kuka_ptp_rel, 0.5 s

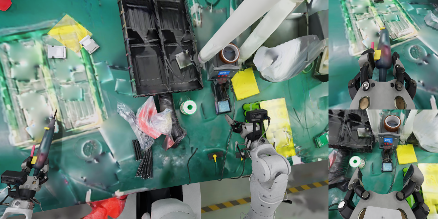R joints -89 -73 91 -126 -74 0 64, 454 -250 201, 79 11 -60, 16 -99 2, 120. L joints 140 -44 -116 -87 45 -28 12, 261 551 94, 86 -13 -50, -13 -99 4, 48. Camera 444 192 965, 2 -16 -99, 0 -99 16

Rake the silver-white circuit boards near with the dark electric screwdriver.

L: PTP_REL {A1 -3.64, A2 1.47, A3 1.12, A4 -10.00, A5 -7.16, A6 11.98, A7 -15.41}
L: GRIP(4.5)
